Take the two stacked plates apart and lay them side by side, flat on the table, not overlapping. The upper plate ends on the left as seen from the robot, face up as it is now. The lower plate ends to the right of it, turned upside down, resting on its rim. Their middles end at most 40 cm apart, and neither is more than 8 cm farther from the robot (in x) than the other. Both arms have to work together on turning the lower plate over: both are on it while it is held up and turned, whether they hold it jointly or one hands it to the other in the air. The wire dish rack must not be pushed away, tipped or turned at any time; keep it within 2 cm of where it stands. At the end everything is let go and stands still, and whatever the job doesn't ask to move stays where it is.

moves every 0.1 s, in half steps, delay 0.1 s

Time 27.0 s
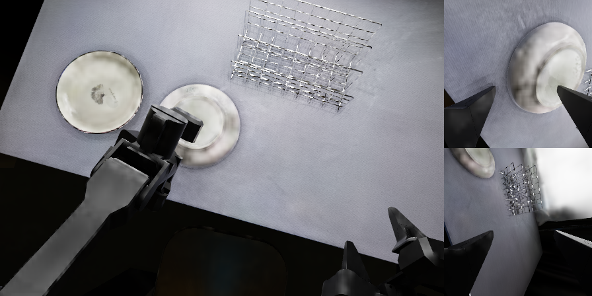C579 R549622247503556583536422551085 L479676281518592534545462581086

L492438485505500497500
L489430478511500493500
L482422467520500489500
L476420460526500488500
L478428460525500486500
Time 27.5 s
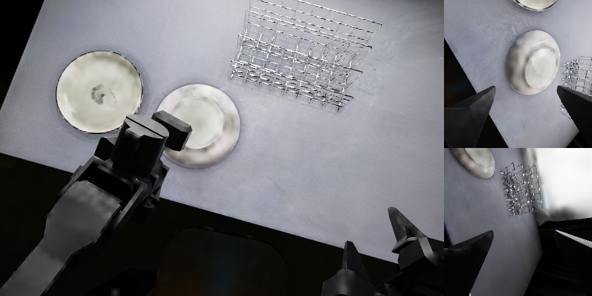C579 R549622247503556583536422551085 L475658275524586545542449575086

L481436463525500486500
L486456475518500490500
L490472484513500493500
L494488493505498497500
L498496499
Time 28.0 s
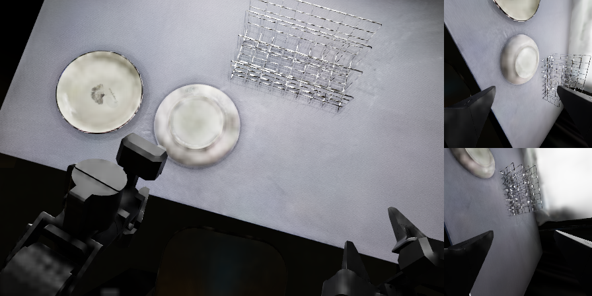C579 R549622247503556583536422551085 L472647269530577557538436567086

hold
hold
hold
hold
hold
